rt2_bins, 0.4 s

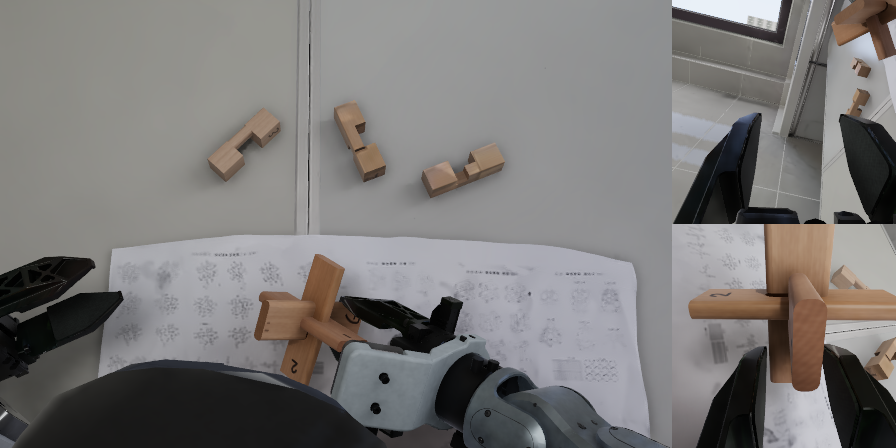R 242 -6 65, 41 75 -51, 86 -13 50, 28. L 225 164 130, 52 -85 9, -12 -17 -98, 45. Camera 72 -23 737, 34 5 -94, 16 -99 0

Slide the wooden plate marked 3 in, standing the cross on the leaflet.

0 128 123 108 114 121 128 255 130 151 133 136 149 143 112
